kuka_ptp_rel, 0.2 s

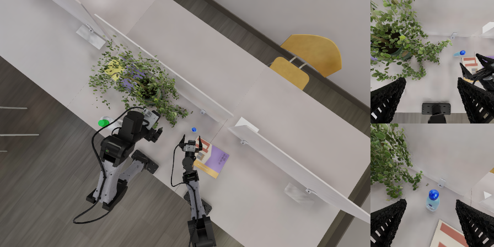R joints 50 97 39 37 18 0, 335 75 132, 82 46 -34, 52 -84 13, 93. L joints 13 77 98 -84 6 10, 272 277 316, 46 0 -89, 2 -100 1, 94. Camera 329 123 957, 6 4 -100, 60 -80 0

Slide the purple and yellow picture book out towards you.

R: PTP_REL {A1 -0.53, A2 -2.13, A3 2.48, A4 -10.76, A5 -4.11, A6 -3.93}
R: GRIP(94.0)
